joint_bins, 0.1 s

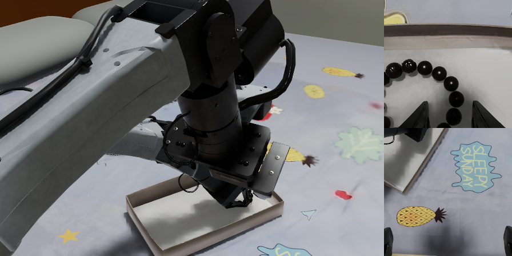R joints -12 77 97 -84 -7 -12, 274 -238 550, 45 3 -89, 3 -100 -2, 97. L joints -34 146 124 -28 -1 -2, 539 -157 298, 55 -35 -76, -52 -85 2, 37. Camera -104 -396 852, 76 42 -49, 49 -87 0

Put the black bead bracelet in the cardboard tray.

128 128 128 128 128 128 255 128 128 128 128 128 128 99
